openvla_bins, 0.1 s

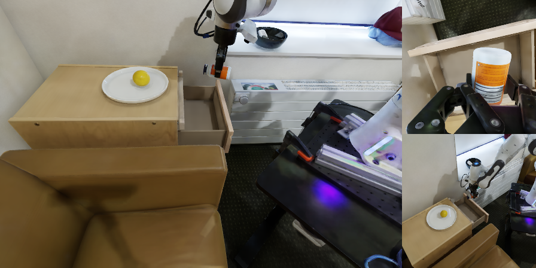R 68 -246 755, -10 66 75, -19 72 -66, 49. Camera 654, 6 -69 -72

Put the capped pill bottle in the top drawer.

118 147 132 126 121 118 28
